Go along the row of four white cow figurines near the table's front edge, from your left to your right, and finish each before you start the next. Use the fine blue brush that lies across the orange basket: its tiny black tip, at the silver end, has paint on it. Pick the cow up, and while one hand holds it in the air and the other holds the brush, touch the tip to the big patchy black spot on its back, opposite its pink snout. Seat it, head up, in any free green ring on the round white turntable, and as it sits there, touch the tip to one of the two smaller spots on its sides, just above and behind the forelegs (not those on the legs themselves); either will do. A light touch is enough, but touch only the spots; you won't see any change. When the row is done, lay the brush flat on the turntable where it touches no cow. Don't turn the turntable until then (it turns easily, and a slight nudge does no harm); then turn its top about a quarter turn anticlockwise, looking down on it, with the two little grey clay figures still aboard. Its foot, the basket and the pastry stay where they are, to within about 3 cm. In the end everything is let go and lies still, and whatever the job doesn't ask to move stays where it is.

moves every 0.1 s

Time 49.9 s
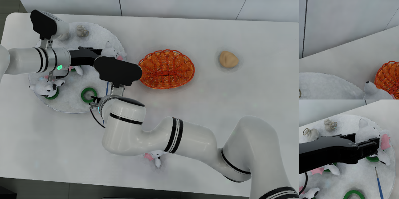C573 R469691307476589539594531488003e539627263 L468693341560571537573470439047e419632257

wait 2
L498503502
L497506504
L498507503
L499507502
L500505500500500500517
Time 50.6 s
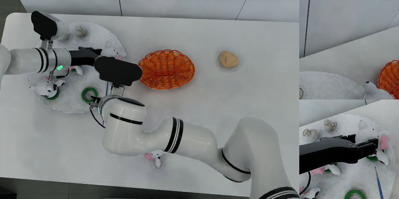C573 R469691307475589539594531488003e539627263 L467696342560570537573470439047e420631258

L500503499500500500517
L499501499500500501515
hold
L498502499
L498502498
